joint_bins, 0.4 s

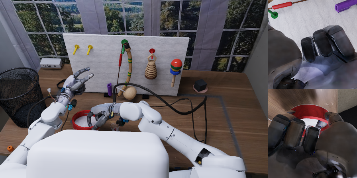R joints -29 -27 -53 -116 -27 -19 41, 401 163 144, -37 41 -84, -88 -45 17, 5, tips -38 -161 222, -37 -173 222, -17 -149 123, 4 -150 118, 19 -160 112. L joints 58 43 13 -106 -43 -1 9, 621 172 283, 36 -93 6, 85 30 -42, 94, tips -82 106 223, -87 221 220, -34 144 125, -13 145 122, 3 153 114. Camera -144 -37 954, 71 0 -71, 0 -100 0

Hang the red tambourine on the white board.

110 100 182 119 179 116 145 0 128 128 128 128 128 128 128 128 128 128 128 128 128 128 128 127 131 151 148 214 72 140 159 132 139 130 133 117 131 128 128 128 128 128 128 128 128 128
